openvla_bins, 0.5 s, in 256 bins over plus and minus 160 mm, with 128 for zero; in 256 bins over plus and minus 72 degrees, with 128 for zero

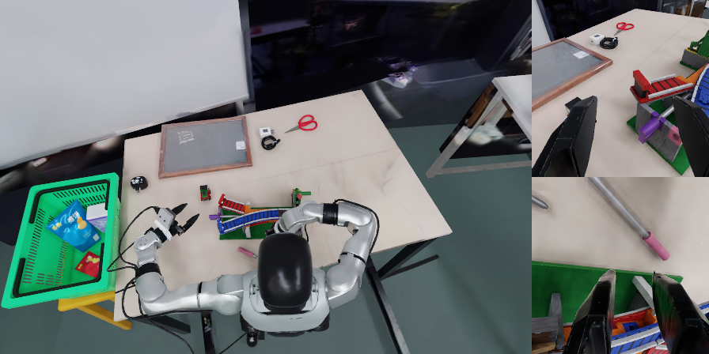R 18 215 1026, -37 55 75, -86 11 -50, 28. L -244 111 1011, 65 -56 52, 75 55 -36, 53. Camera 1095, -2 -51 -86

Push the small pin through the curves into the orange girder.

181 156 138 145 116 69 87 128 128 128 128 128 128 165
